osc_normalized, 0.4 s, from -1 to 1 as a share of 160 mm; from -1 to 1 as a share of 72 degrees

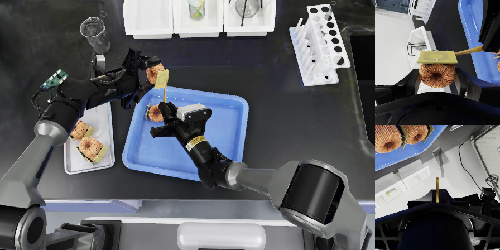R 328 113 148, 81 56 -16, -42 75 51, 4. L 387 143 223, 60 -58 -55, -47 30 -83, 53. Camera 2 4 856, 36 7 -93, 2 -100 -7

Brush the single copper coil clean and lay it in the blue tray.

[0.130, 0.097, -0.035, 0.000, 0.000, 0.000, 1.00, 0.000, 0.000, 0.000, 0.000, 0.000, 0.000, 0.72]
